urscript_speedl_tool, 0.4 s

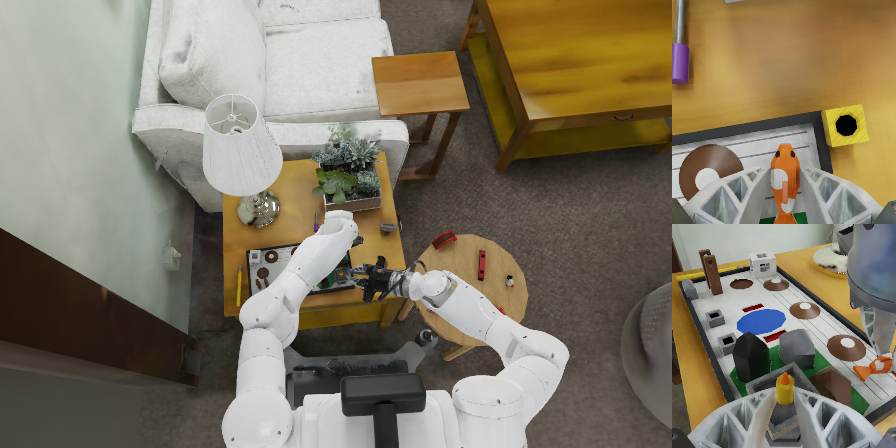R 39 1347 416, -81 50 31, 36 1 93, 18. L 1 1385 534, 0 97 25, 100 0 -1, 15. Camera 1433, -1 92 40, 100 1 0

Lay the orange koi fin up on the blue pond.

speedl(in_tool([0.000, 0.000, 0.000, 0.00, 0.00, 0.00]), a=5) # right
rq_move(213) # right
speedl(in_tool([0.020, 0.003, -0.075, -0.01, 0.00, -0.01]), a=5) # left
rq_move(237) # left
